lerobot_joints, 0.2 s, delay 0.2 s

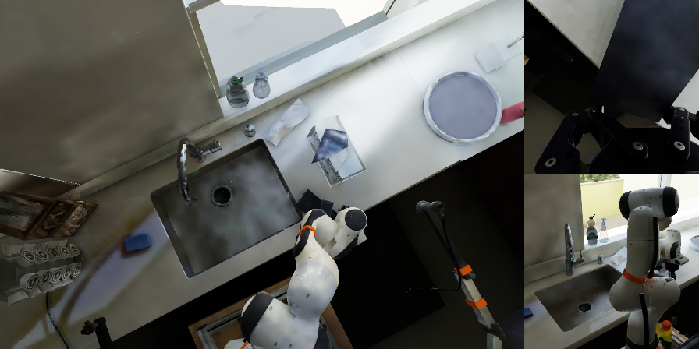R joints -26 19 -35 -135 9 149 66, 226 -459 30, -8 -4 -100, 72 -70 -3, 77. Camera 384 -181 1332, 13 -6 -99, -44 -90 0
{"j1.pos": -25.6, "j2.pos": 18.6, "j3.pos": -35.3, "j4.pos": -135.1, "j5.pos": 8.8, "j6.pos": 149.0, "j7.pos": 65.6, "grip.pos": 87}

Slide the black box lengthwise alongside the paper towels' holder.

{"j1.pos": -21.3, "j2.pos": 15.6, "j3.pos": -38.0, "j4.pos": -138.8, "j5.pos": 6.9, "j6.pos": 151.5, "j7.pos": 73.4, "grip.pos": 87}
